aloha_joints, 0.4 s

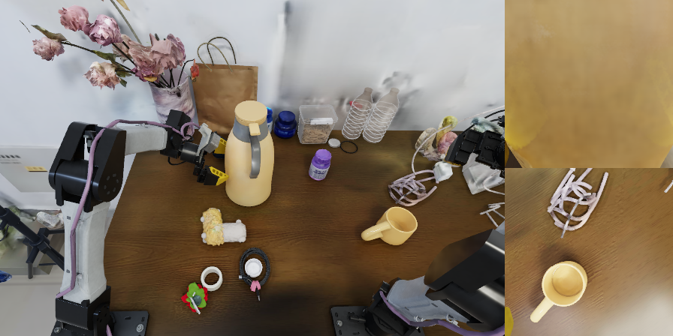R joints -43 76 97 -83 -5 -9, 213 -486 303, 40 -24 -88, -53 -85 0, 94. L joints -15 127 89 -28 72 66, 402 41 109, -13 -95 -28, -99 13 -1, 94. Camera -120 -1 698, 65 -4 -76, -3 -100 3
[-0.260, 2.217, 1.545, -0.487, 1.260, 1.149, 1.00, -0.746, 1.331, 1.685, -1.446, -0.092, -0.166, 1.00]

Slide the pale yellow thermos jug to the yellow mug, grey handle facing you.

[-0.407, 2.197, 1.483, -0.182, 1.231, 0.848, 1.00, -0.746, 1.331, 1.685, -1.446, -0.092, -0.166, 1.00]
